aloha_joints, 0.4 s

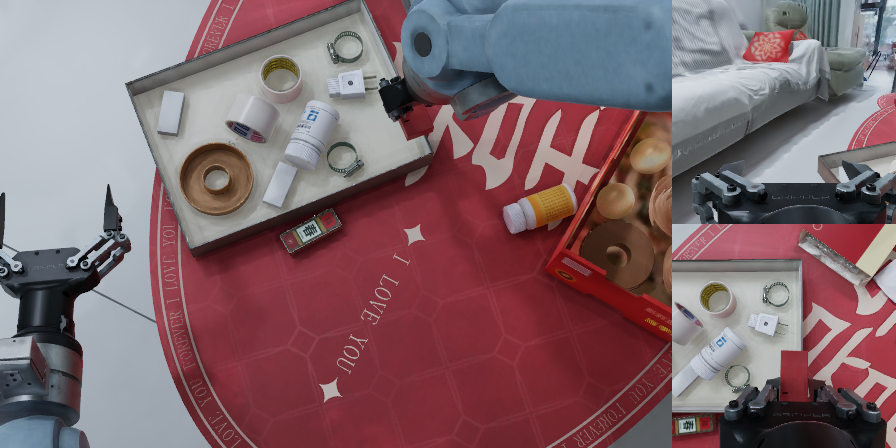R joints 57 64 -118 92 158 -25 29, 540 -178 87, 20 2 -98, 11 -99 0, 30. L joints 73 -80 -31 -114 -8 24 7, 534 198 127, 94 -17 -29, -18 -98 -1, 104. Camera 164 7 1101, 26 -7 -96, -26 -97 0
[1.269, -1.398, -0.534, -1.995, -0.138, 0.426, 0.118, 1.00, 0.996, 1.125, -2.063, 1.605, 2.761, -0.445, 0.500, 0.29]

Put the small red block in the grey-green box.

[1.269, -1.398, -0.534, -1.995, -0.138, 0.426, 0.118, 1.00, 0.855, 1.153, -1.951, 1.533, 2.731, -0.416, 0.572, 0.00]
